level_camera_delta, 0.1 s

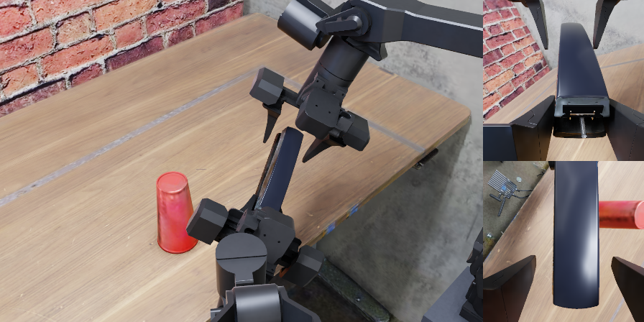R 71 517 644, -43 90 -7, -89 -42 18, 65. L 32 559 552, 19 0 98, 89 42 -17, 33. Camera 724, 0 65 76, 100 0 0

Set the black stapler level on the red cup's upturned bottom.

R498505500500500500501 L500500500500500500467
